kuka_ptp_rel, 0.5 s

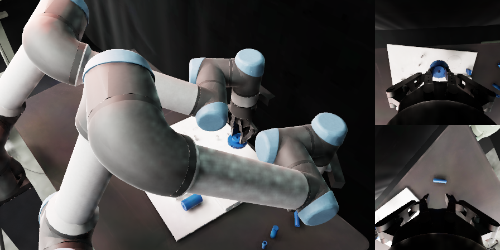R joints -208 -65 98 -118 -90 16, 578 -407 92, -9 4 -100, -70 -71 3, 44. L joints -223 -49 71 -112 -90 -37, 633 -157 106, 0 0 -100, -10 -100 0, 31. Camera 15 -612 967, 45 51 -74, 75 -66 0

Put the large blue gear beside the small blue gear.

L: PTP_REL {A1 17.06, A2 -13.20, A3 24.62, A4 -11.29, A5 0.06, A6 17.06}
L: GRIP(0.0)
